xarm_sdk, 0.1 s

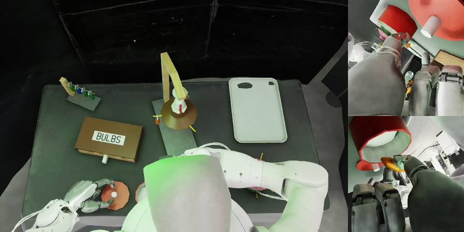R 223 97 94, -39 34 -86, -52 -85 -10, 12, tips -42 -86 194, -43 -106 195, -26 -78 97, -6 -80 91, 13 -86 81. L 218 265 62, 2 -70 -71, 100 3 1, 40, tips -48 73 196, -47 121 197, -25 79 97, -4 81 92, 15 86 82. Camera 48 38 1169, 40 -2 -92, -3 -100 0
right.set_servo_cartesian([222.8, 96.6, 93.9, -173.6, 30.4, -28.5])
right.set_gripper_position(103)
right.move_thumb(-42.3, -85.5, 193.8)
right.move_index(-43.2, -106.2, 195.2)
right.move_middle(-25.6, -77.5, 96.6)
right.move_ring(-5.6, -80.4, 90.6)
right.move_little(13.0, -86.5, 80.5)
left.set_servo_cartesian([218.0, 264.5, 61.9, 179.6, 44.7, 91.2])
left.set_gripper_position(350)
left.move_thumb(-47.7, 73.0, 196.2)
left.move_index(-47.3, 121.4, 196.6)
left.move_middle(-24.8, 78.5, 97.3)
left.move_ring(-3.9, 80.8, 92.5)
left.move_little(14.7, 85.7, 81.9)

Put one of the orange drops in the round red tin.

right.set_servo_cartesian([217.6, 109.4, 76.9, -177.8, 18.0, -22.2])
right.set_gripper_position(35)
right.move_thumb(-42.4, -85.3, 193.9)
right.move_index(-43.0, -105.5, 194.9)
left.set_servo_cartesian([218.0, 264.4, 62.0, 179.5, 44.8, 91.2])
left.set_gripper_position(368)
left.move_thumb(-47.6, 73.3, 196.2)
left.move_index(-47.1, 121.0, 196.5)
